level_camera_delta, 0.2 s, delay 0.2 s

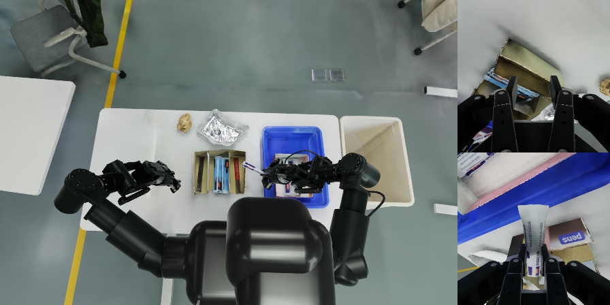R 155 1211 284, -34 91 25, -47 6 -88, 20. L -212 1145 250, 21 97 16, -60 0 80, 42. Camera 1351, 0 95 30, 100 0 0

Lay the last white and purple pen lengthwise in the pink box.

R556513497498558500480 L490500500499497500499
